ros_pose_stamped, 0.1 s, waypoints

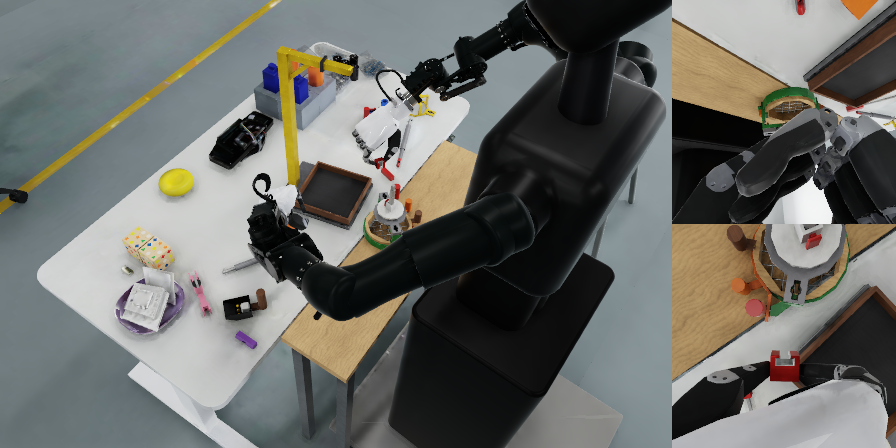R 412 -71 129, -23 13 -97, 48 87 0, 21, tips -15 123 191, -16 172 200, -26 128 150, -48 134 143, -69 139 137. L 421 196 158, -35 -62 -70, 80 -59 11, 20, tips 57 135 191, 60 178 200, 60 135 146, 80 139 136, 101 145 128. Camera -145 775 1143, 40 -48 -78, -77 -64 0
right_pose: {position: {x: 0.4116, y: -0.0712, z: 0.1294}, orientation: {x: -0.248, y: -0.960, z: -0.033, w: 0.127}}
right_gripper: {position: 0.0212}
right_thumb: {thumb_x: -0.0146, thumb_y: 0.1233, thumb_z: 0.1910}
right_index: {index_x: -0.0162, index_y: 0.1722, index_z: 0.2001}
right_middle: {middle_x: -0.0263, middle_y: 0.1275, middle_z: 0.1497}
right_ring: {ring_x: -0.0477, ring_y: 0.1339, ring_z: 0.1435}
right_little: {little_x: -0.0688, little_y: 0.1393, little_z: 0.1373}
left_pose: {position: {x: 0.4208, y: 0.1963, z: 0.1583}, orientation: {x: 0.833, y: 0.397, z: -0.317, w: 0.220}}
left_gripper: {position: 0.0197}
left_thumb: {thumb_x: 0.0573, thumb_y: 0.1350, thumb_z: 0.1908}
left_index: {index_x: 0.0601, index_y: 0.1777, index_z: 0.2004}
left_middle: {middle_x: 0.0598, middle_y: 0.1354, middle_z: 0.1461}
left_ring: {ring_x: 0.0797, ring_y: 0.1393, ring_z: 0.1362}
left_little: {little_x: 0.1006, little_y: 0.1446, little_z: 0.1283}

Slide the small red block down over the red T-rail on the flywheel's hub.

right_pose: {position: {x: 0.4022, y: -0.0544, z: 0.1305}, orientation: {x: -0.207, y: -0.969, z: -0.028, w: 0.129}}
right_gripper: {position: 0.0000}
right_index: {index_x: -0.0162, index_y: 0.1714, index_z: 0.2000}
left_pose: {position: {x: 0.4212, y: 0.1957, z: 0.1584}, orientation: {x: 0.833, y: 0.397, z: -0.318, w: 0.220}}
left_gripper: {position: 0.0236}
left_thumb: {thumb_x: 0.0572, thumb_y: 0.1363, thumb_z: 0.1905}
left_index: {index_x: 0.0601, index_y: 0.1765, index_z: 0.2002}
